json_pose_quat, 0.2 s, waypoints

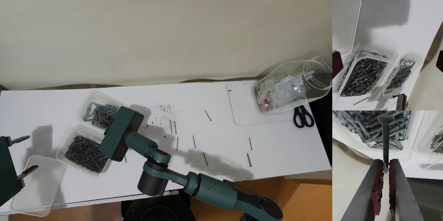R 530 176 78, 49 61 -62, -84 52 -15, 4. L 444 383 124, 45 -19 -88, 89 7 44, 86. Camera 382 38 697, 27 -12 -96, -11 -99 10
{"right": {"position": [0.530, 0.176, 0.078], "rotation": [0.408, -0.468, 0.770, 0.149], "gripper": 0.004}, "left": {"position": [0.444, 0.383, 0.124], "rotation": [0.232, 0.675, 0.695, 0.092], "gripper": 0.086}}

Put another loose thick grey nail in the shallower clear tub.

{"right": {"position": [0.531, 0.176, 0.059], "rotation": [0.407, -0.470, 0.769, 0.148], "gripper": 0.000}, "left": {"rotation": [0.233, 0.674, 0.695, 0.092]}}
